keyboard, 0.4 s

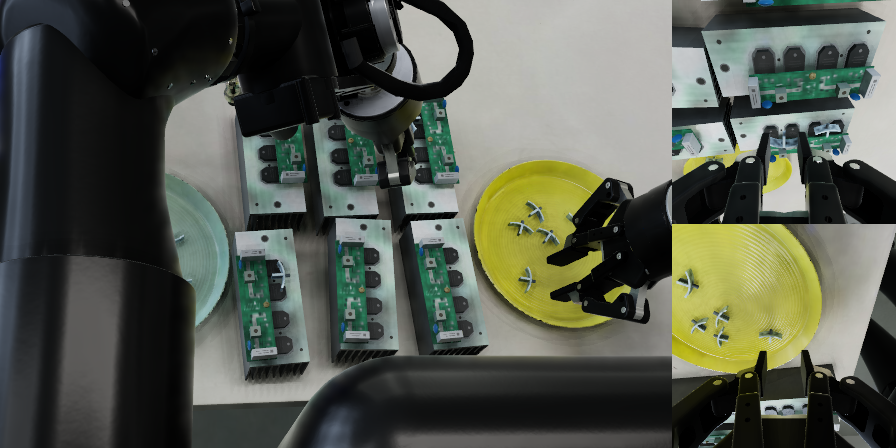R 363 786 313, -32 95 1, -1 0 -100, 34. L 198 751 423, 40 91 14, -10 -11 99, 25. Camera 850, 16 90 40, 98 -17 0

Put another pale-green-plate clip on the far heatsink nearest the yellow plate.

R> d11 f6 x1 L> d14 f2 w4 q1 x25
